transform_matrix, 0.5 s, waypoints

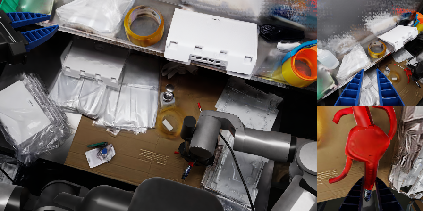R 226 -89 65, -20 -4 -98, -16 -98 8, 22. L 364 307 596, 71 -50 -50, -57 -82 0, 26. Camera 135 14 1062, 26 7 -96, 27 -96 0
right matrix: 0.966 -0.164 -0.198 0.226 -0.176 -0.984 -0.042 -0.089 -0.188 0.075 -0.979 0.065; gripper: 0.022
left matrix: 0.411 -0.569 0.712 0.364 -0.280 -0.822 -0.496 0.307 0.868 0.005 -0.497 0.596; gripper: 0.026

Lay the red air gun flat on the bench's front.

right matrix: 0.941 0.294 -0.166 0.161 0.281 -0.955 -0.098 -0.042 -0.187 0.045 -0.981 0.057; gripper: 0.000
left matrix: 0.412 -0.569 0.711 0.364 -0.279 -0.822 -0.496 0.307 0.867 0.006 -0.498 0.596
